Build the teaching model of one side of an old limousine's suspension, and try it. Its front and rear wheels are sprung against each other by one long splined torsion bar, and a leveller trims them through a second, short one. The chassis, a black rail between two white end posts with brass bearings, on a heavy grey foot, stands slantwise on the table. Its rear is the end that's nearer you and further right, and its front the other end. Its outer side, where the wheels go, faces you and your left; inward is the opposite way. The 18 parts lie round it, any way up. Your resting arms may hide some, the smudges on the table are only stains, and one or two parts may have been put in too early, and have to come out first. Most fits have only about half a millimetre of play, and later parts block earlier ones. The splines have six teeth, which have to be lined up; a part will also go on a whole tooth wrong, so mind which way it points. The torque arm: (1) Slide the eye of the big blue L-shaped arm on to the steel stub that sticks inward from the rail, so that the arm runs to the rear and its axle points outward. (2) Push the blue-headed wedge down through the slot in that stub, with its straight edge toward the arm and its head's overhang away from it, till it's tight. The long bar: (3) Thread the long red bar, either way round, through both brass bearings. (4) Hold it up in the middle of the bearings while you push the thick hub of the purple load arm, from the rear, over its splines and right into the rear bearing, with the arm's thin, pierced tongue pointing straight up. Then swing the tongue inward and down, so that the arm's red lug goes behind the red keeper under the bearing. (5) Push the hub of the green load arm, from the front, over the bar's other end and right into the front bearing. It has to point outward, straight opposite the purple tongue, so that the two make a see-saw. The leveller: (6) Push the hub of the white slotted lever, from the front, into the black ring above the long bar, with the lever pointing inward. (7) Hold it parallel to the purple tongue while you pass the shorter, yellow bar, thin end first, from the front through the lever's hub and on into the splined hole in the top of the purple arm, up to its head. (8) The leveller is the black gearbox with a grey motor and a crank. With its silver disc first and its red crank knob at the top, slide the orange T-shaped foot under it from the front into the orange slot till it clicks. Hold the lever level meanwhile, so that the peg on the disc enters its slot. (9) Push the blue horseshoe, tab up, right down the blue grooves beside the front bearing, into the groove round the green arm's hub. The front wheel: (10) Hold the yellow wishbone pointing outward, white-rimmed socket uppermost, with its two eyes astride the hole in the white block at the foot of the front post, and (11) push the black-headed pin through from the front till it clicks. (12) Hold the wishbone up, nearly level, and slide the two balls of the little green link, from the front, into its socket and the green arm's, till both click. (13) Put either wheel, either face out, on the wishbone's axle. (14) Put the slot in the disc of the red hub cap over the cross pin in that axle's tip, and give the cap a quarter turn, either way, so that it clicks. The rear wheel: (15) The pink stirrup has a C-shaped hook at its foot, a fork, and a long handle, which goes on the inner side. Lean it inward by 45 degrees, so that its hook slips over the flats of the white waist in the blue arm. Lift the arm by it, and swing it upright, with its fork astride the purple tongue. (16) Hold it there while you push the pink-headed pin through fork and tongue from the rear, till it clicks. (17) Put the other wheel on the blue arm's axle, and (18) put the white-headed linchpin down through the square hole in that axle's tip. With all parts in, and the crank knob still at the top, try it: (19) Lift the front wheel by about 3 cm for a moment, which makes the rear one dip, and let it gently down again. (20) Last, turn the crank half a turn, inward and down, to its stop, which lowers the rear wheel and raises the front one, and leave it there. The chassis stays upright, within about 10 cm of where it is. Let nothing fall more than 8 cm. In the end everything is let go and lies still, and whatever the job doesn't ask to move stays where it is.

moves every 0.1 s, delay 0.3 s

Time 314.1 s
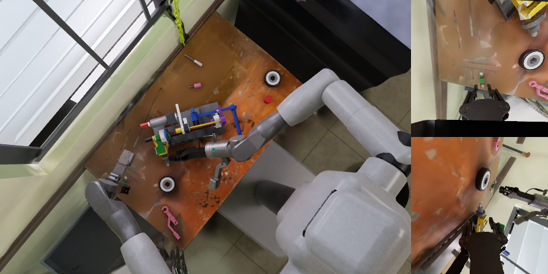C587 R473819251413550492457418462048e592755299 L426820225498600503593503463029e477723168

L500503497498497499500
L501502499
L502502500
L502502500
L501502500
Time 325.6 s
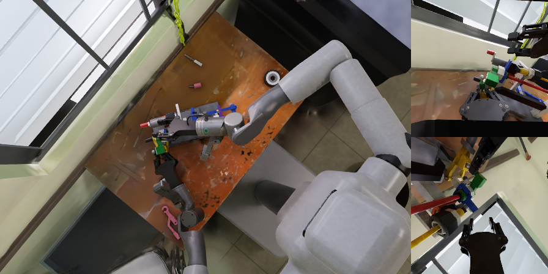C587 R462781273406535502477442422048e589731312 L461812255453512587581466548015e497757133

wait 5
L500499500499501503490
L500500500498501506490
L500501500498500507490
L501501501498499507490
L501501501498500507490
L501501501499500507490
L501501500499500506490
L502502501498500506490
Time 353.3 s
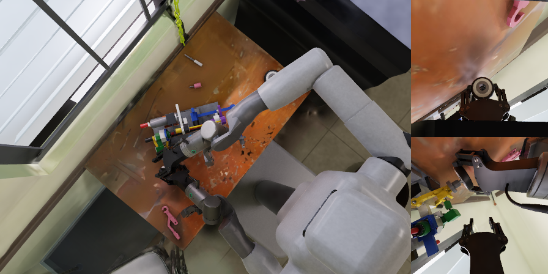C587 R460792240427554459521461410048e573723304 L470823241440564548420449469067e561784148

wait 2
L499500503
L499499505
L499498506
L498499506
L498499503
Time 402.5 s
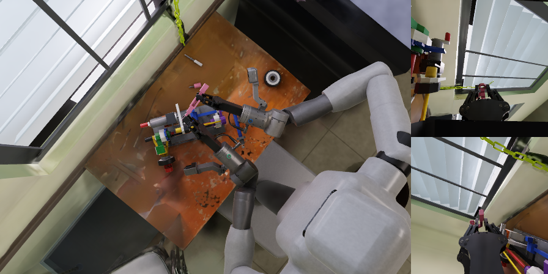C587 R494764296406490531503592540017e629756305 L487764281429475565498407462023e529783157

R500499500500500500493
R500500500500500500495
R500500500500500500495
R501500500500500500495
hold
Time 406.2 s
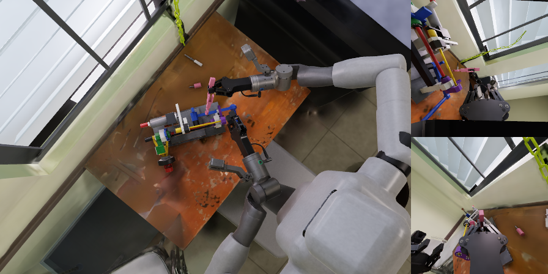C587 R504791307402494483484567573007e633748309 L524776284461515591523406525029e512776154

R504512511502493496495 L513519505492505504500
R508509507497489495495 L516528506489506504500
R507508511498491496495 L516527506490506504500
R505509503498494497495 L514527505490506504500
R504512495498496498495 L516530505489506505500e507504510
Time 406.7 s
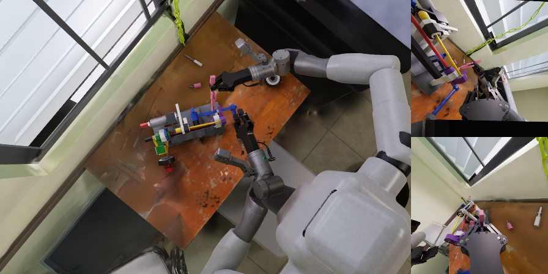C587 R507799310407503464474565572007e628749309 L532788286470531590532414540029e512776158

R505513491498496498495 L516530506490506505500e509505511
R503514490498498499495 L516532505490505503500
R501513490 L514531504490505503500
R501512489 L513524505491505504500
R501509493 L510519504493504503500
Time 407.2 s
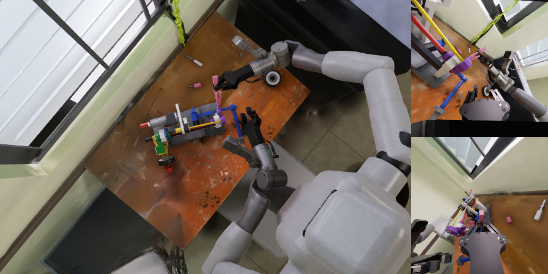C587 R509804308410504457471568567007e625750309 L540803289476545586543425551029e514777164

R501506496 L508515503495503502500
R500503499 L506513502496502502500
R500502499 L505511502497502502500
R500502499 L504509501497502501500
L504508501497502501500
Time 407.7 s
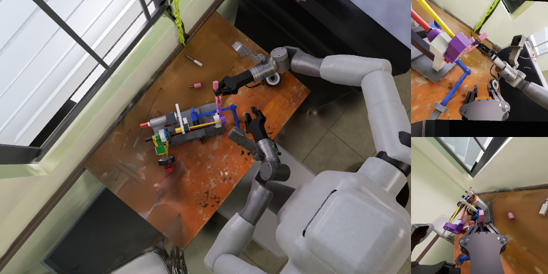C587 R510807305410503457471568567007e624752308 L545813291479554582550434556029e516778169

L504506501498501501500
L504507501498501501500e506502502
L503507501497502501500
L502506500
L500503500
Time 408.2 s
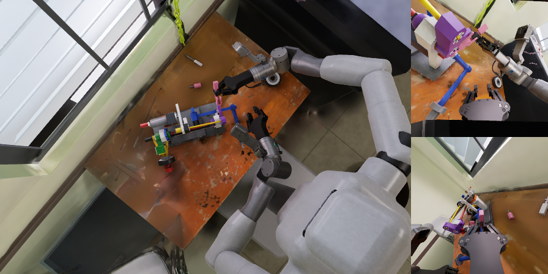C587 R510808305410504457471568567007e624752308 L547816291480557580552437558029e516778171

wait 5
R500502499
R501503498
R501504497500499500495
R501505497
R501503499
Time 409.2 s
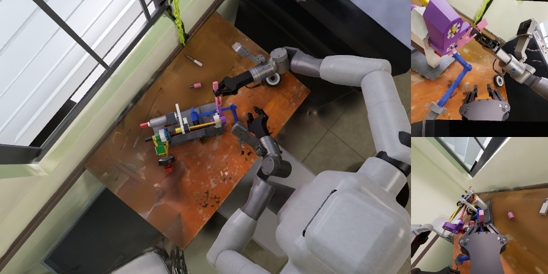C587 R510808304410504457471568567007e624753308 L547818291481558579553439558029e517778172

hold
R500501502
R499502503
R498503504
R498503504
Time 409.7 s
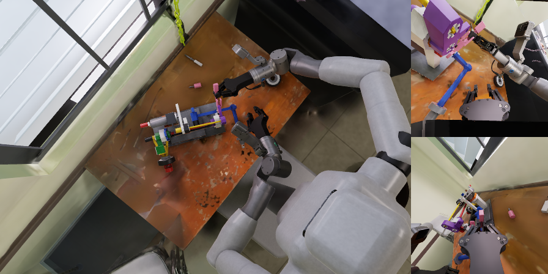C587 R510810304410504456470568567007e623754307 L547818291481558579553439558029e517778172

R498504505
R499504505
R499504503
R500501501
hold
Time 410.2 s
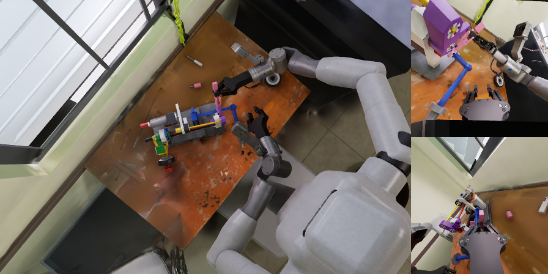C587 R509811306410504456470568567007e621755307 L547818291481558579553439558029e517778172

hold
R500501501 L497487499500503503500
R499503502 L495474498500507506500
R498503503 L491465498501509507500
R499503503499500500495 L490463498501509507500
R499503503 L489463498501508507500
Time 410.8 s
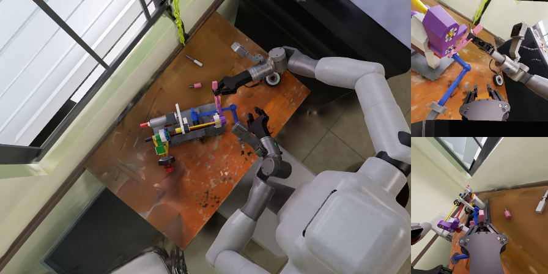C587 R509812306410504456470568567007e620755306 L547813291483558580558441556029e515777172

R499502502 L489462498501508507500e484490498
L489462498500509508500e485489498
L489462498501509507500
L491474500501505505500
R500498500503500501495 L491474499501505505500
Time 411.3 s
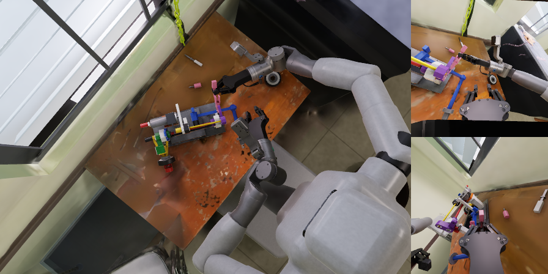C587 R509813307410503456470569566007e618756306 L543796289490557582574449545029e505771171

R500497499506501501495 L493468497500508506500
R501496498506501500495 L488461498501508508500
R502498499504501500495 L491474500501505505500
R502496498507501500495 L489475500501505506500
R502494496511501500495 L487470498500508509500
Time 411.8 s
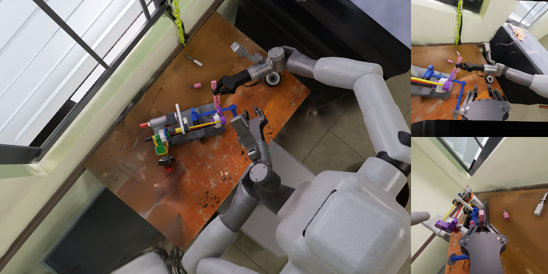C587 R508812307410505457470564571007e620754307 L540781288496556583584457534029e498764172

R503494497510501501495 L485467499502508510500
R503493495512501501495 L478483501502506513500
R503492493515501501495 L470497502500505517500e490488493
R503492493514501500495 L469514503499501516500
R503494494512501500495 L473523504500498512500
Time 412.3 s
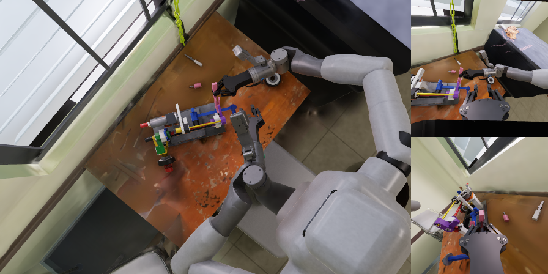C587 R509809305409511461471550581007e626750309 L533770287497554584593470522029e491757171

R502494494511501501495 L479528503499498510500
R502496496506500500495 L487519501499499506500
R502497496506500500495 L490516501499499505500
R501496496508500501495 L487516501500499506500
R501496496508500501495 L489517501499499505500
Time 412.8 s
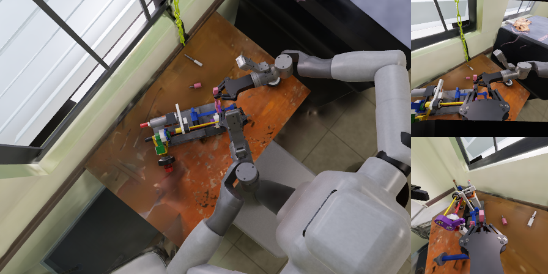C587 R509807302408519465473533591007e632744312 L521778289486552584597491522029e489755169

R501496496506500500495 L490514500499499504500
R501497497505501500495 L493510501500499504500
R501498498 L496507500
R501497497505500501495 L499503499
R501496495509500501495
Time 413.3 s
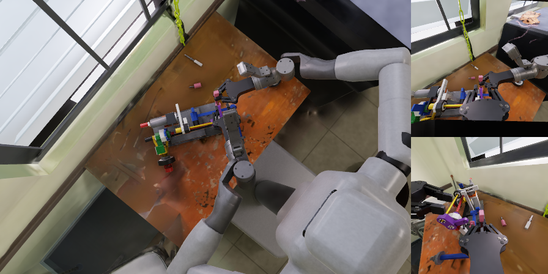C587 R509805301408523469473520594007e634742312 L516784291479550584597500524029e489755168

R501495494510500500495
R501496495507500500495
R501496495507499500495e506499499
R502497494509499500495e507499499
R502497497505500501495
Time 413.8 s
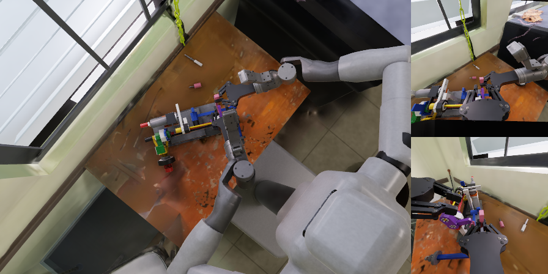C587 R510804298407526473474508596007e636740313 L515785290479550584597501524029e489755168

R501498499
hold
hold
hold
hold
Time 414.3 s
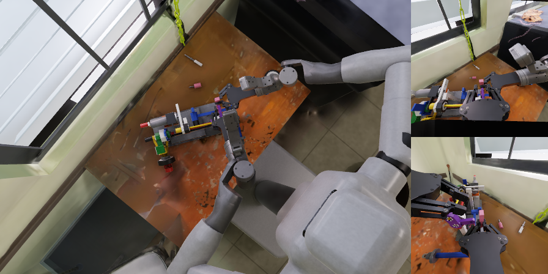C587 R510804297408528474473500596007e638739312 L516785290479550584597501524029e489755168

R500497501
R500495501
R500493501
R500492501
R499492500
R499492500
R499492500
R499491500
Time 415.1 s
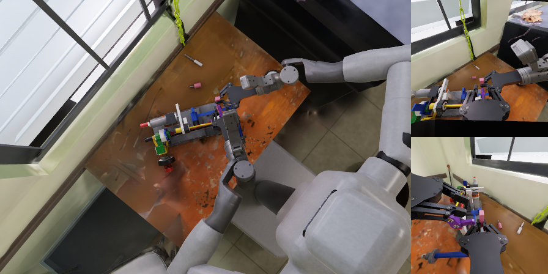C587 R510801297408528474473500596007e639738313 L515785290479550584597501524029e489755168

R499493500
R499495500
R498496500
R498496500
R499496500
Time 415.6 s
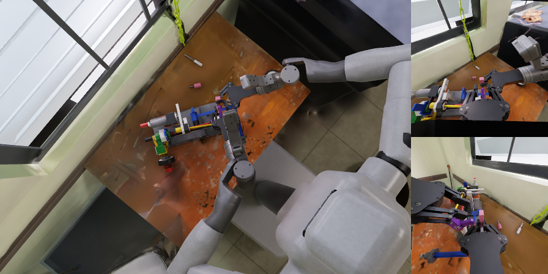C587 R510800297408528474473500596007e640737313 L515785290479550584597501524029e489755168

R499498500
hold
hold
hold
L498505508
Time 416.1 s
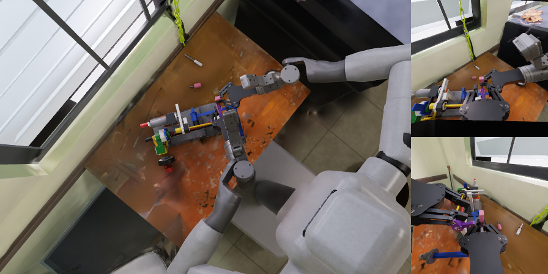C587 R510799297408528474473500596007e640737313 L515785290479550584597501524029e490755169

L496509513
L497508514
L499505510
L499504509
L499504508
L499504508
L500503507
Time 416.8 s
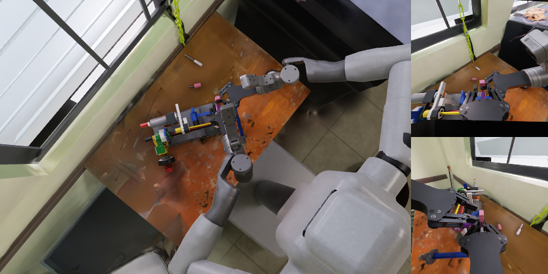C587 R510799297408528474473500596007e640737313 L514789295479551584597501524029e490756172

L500503507
L500503508
L500502506501501500500
L500500503
hold
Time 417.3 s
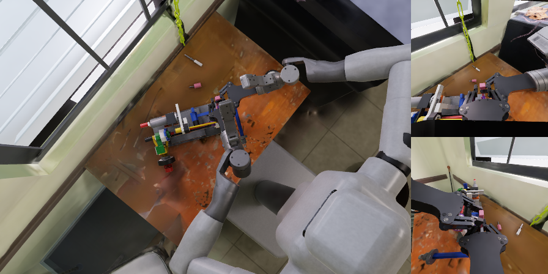C587 R510799297408528474473500596007e640737313 L513791299478551584597501525029e491756174

L500500500500500500471
L500501501500500500471
L500501501500500500484
L501500500500500499485
L501500500500500500485
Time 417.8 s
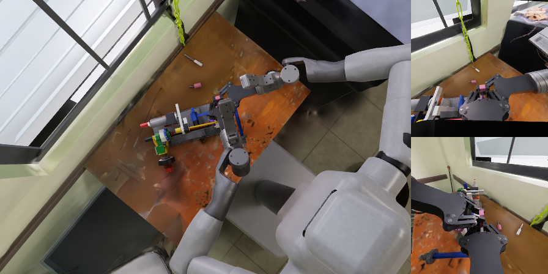C587 R510799297408528474473500596007e640736313 L513791299479550584597501524016e491756174

L501500500500500500485
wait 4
R513496504500500499514
R526492508500500499513
R521506517501501497511
R508523523501501493500
R502525522501501493500
R496524521502502494510
R493528520502502493509
